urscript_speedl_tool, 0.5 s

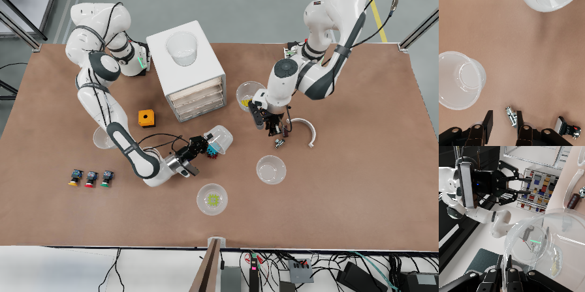R -59 875 332, 81 -18 56, 31 94 -16, 7. L 207 852 348, 5 98 -18, -26 18 95, 34. Camera 1050, -2 95 31, 100 2 0

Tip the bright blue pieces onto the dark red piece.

speedl(in_tool([-0.024, -0.093, 0.012, -0.55, -0.17, -0.25]), a=5) # right
rq_move(237) # right
speedl(in_tool([0.000, 0.000, 0.000, 0.00, 0.00, 0.00]), a=5) # left
rq_move(157) # left
